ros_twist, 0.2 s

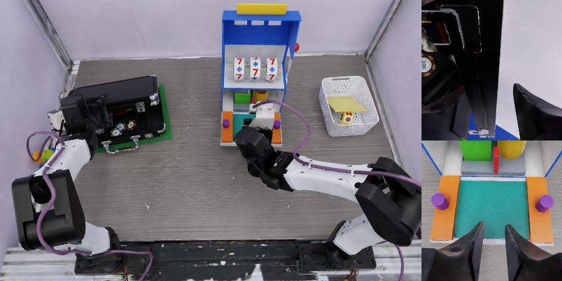R 331 -99 140, 94 -6 -35, -6 -100 0, 24. L 427 346 157, 84 16 -52, 51 11 85, 47. Camera -168 15 970, 49 1 -87, -1 -100 -2

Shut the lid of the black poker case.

right_twist: {linear: {x: 0.000, y: 0.000, z: 0.000}, angular: {x: 0.00, y: 0.00, z: 0.00}}
right_gripper: {position: 0.024}
left_twist: {linear: {x: -0.085, y: -0.018, z: -0.135}, angular: {x: 0.08, y: -0.26, z: 0.00}}
left_gripper: {position: 0.047}
